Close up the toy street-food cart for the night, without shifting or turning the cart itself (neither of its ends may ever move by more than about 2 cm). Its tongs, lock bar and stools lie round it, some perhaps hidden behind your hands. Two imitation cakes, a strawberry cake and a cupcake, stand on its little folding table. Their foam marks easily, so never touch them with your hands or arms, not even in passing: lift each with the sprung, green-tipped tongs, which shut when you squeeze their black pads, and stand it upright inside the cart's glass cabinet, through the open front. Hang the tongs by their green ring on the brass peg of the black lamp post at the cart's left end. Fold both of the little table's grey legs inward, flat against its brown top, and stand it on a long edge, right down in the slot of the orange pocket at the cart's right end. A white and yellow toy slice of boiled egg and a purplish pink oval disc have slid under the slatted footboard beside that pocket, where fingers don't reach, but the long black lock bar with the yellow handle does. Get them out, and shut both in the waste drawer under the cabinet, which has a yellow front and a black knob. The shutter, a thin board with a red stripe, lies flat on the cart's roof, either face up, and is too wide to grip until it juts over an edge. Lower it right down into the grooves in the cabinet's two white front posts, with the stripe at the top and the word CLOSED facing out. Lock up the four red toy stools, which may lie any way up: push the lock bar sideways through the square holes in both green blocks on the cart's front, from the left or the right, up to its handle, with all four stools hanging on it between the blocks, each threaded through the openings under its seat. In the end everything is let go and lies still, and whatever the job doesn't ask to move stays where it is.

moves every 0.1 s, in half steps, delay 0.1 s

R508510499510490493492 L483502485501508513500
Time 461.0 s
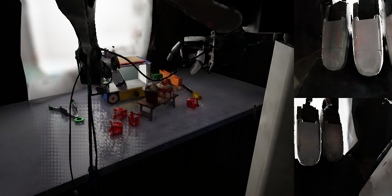C523 R536566500433547442574530439097 L473569464573550547477453585094

R517518500522482487492 L468506466500516527500
R522524501527478483489 L452510457498518536500
R521524505529478481492 L444510454499516539500
R521524505529476481490 L444508454499516539495
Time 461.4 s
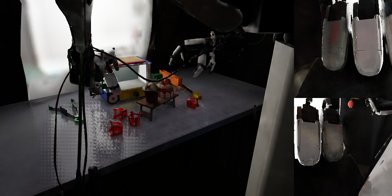C523 R538570498445559441583529452089 L469570459568561540494450587094

R522522507527476483493 L447508454500516537495
R522522507527478483490 L448508457500518537500
R522522507529478481493 L448510457498518536500
R521522505529476481490 L448512462498518536500
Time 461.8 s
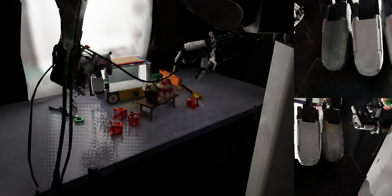C523 R542575497463574444592525472078 L460571452556576533517451585092

R521522505529476484493 L452512467497518538500
R521524505529478484491 L455514474498518536494
R522524504527478483493 L455516480498520536494
R520524503527476483490 L454522488498518536494
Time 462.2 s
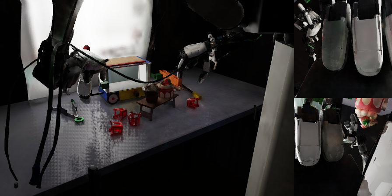C523 R546580498480587455598518491068 L451573446539588527539458582089

R520522500527476483493 L452526495500518534500
R520522500529476481490 L452532505500518534500
R520522497526476482493 L452536512501518536500
R518524499527476483490 L455538524501518536495
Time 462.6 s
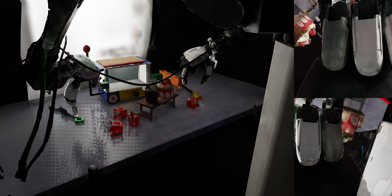C523 R550585497498595470599505509057 L442577446519596523558471576085

R518524499527476483493 L458540534501518533495
R517522497525478483490 L462538539502516531494
R512518497522480487493 L467534535503512527500
R510514500517484490500 L476530529500510520500
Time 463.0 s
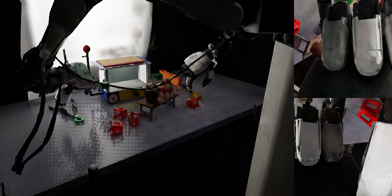C523 R554589497512598487597491524047 L433583451499598522571485569080

R506508499509490494500 L489520519500508510500
R502502501504496498500 L490516517500506510500
L489514515502506511500
L489514515502506511500
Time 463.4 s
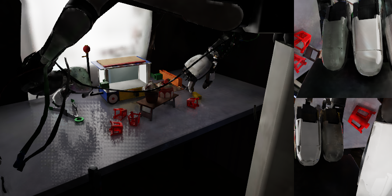C523 R555591496516598492595486528044 L430586454491597522575492565079

L492514511500506510500
L493514510498506509500
L493512510500506507500
L493512510501504508500
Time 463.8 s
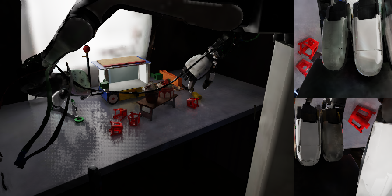C523 R555591496516598493595486529044 L427588456485596523578497563079

L496510509500504507500
L501510506
L500504503
hold
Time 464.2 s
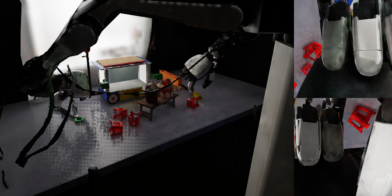C523 R555591496516598493595486529044 L426590457482596523579500561079

hold
hold
R500512500 L501514498
R500524500 L502526501
R502532497 L503534500500500500500
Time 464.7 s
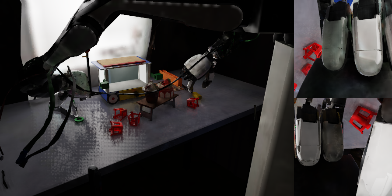C523 R554591497515599494595487529044 L426590458482596524579500561079

R504530498 L506536499
R503526500 L507532498
R503516500 L505520496
R503514500 L504516498
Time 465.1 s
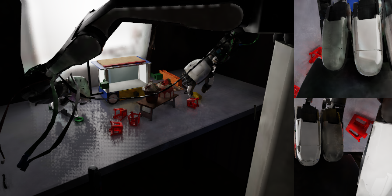C523 R554596497516599494595487529044 L426595458482596524579499561079

R502516501 L501516498500498500500
R503520502 L501520498
R504520501 L502522497
R503514500 L502518497
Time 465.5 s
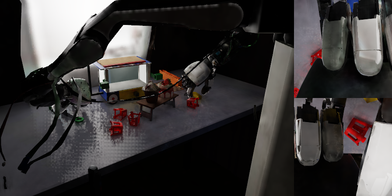C523 R554598497515599493595487529044 L426597458482595524579499562079

R504512498500500497460 L502510497498500499461
R504512498500500497460 L502506497498500499461
R506508502501502498474 L501502498499500502471
R505504504501502498490 L500502497499500502488
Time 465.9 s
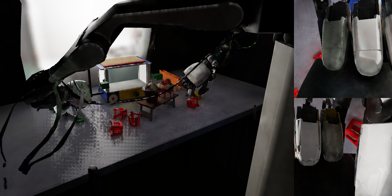C523 R554599496515599493595487529014 L426599458482596524578499562048

R506504502500502497490
R504504501500500497490
R503504502
R503502502
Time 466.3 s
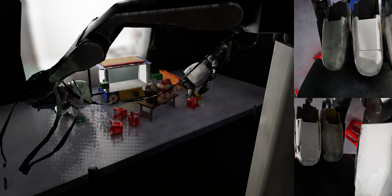C523 R554599496515599493595487529014 L427599458482595524578499562042

hold
hold
hold
hold
R527496515500486500490 L500476500
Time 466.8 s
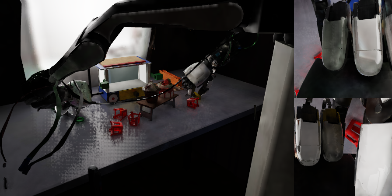C523 R554599496516599493595487529014 L427599458482596524578499562042

R553492529500470500490 L500450500
R552492528501476498490 L497448500
R556490536503474500490 L503436500507500500500
R557486537502466501490 L512434494510500503500
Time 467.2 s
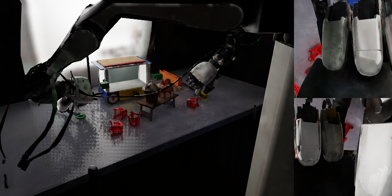C523 R562599500517598495589486543014 L428594457483596522579500561042

R544488528500472503490 L515446493507500500500
R538488530500476503490 L529454484510502500500
R539490524498472503490 L545456479515504503500
R542492524498472503490 L556460471513506499500
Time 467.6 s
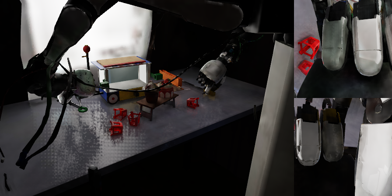C523 R572599506519598500580485558014 L433586456481594529580498560042

R543492526498472503490 L561464468511506498500
R544492525498470503490 L560460469514506501500
R542494524498472503490 L557464470512506501500
R537496520498474503490 L560466469510506500500
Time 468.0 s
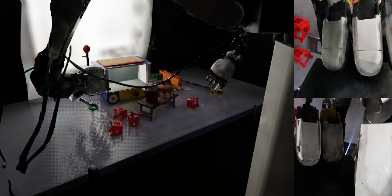C523 R581598511518598504568485572014 L444580451481590539583494556042

R533496519498474503490 L561462471513504499500
R530498517498476503490 L561462471513506499500
R517500510498486503490 L565466473513506499500
R504504501498494503490 L566468474514506501500
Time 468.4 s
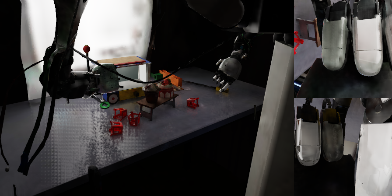C523 R589599515518598507556484582014 L456574446481586547585491551042

R496504495498496503490 L562470476513506499500
R495502494498496503514 L567474477507504498500
R495502494498498503510 L569476481
R494502495498498503506 L566476484
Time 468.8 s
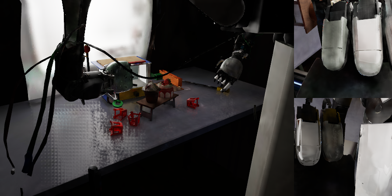C523 R590599516517598506554486583014 L468569441482582554587488547042

R494500495499498502523 L568480485494496495500
R495500494499498502523 L569480486488492496500
R494500495499498502519 L570480489487492498500
R492504491498498503512 L571478495488494496500
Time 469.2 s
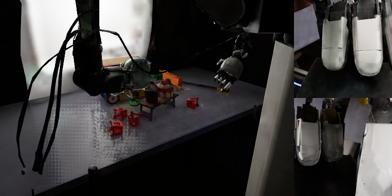C523 R590599517517598507554485583026 L481568438482586548586490550042

R491504488498498503509 L572480496488492496500
R491504488496498502508 L571482498488492496500
R489490487496498502507 L577482497488494496500
R489474487498498503506 L576482498488494496500
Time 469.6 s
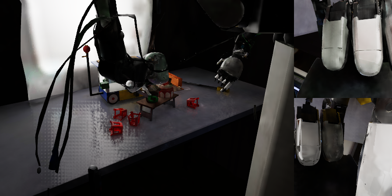C523 R590599517517598507554485583030 L494566436481591538583494555042

R492466487496498502506 L571482498490494497500
R492468491496498505506 L547486500494496498500
R493468500499500504505 L539488501495498496500
R494470498499500504505 L536490502494496498500
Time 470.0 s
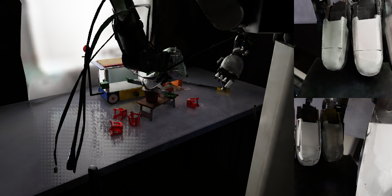C523 R590596515518598506554485583032 L506564435482594530581497558042

R492470497499498504505 L533490502496496499500
R492474497498498503505 L536490502498498496500
R491476498498500503505 L529492501
R492480497499498504505 L522494501497500498500
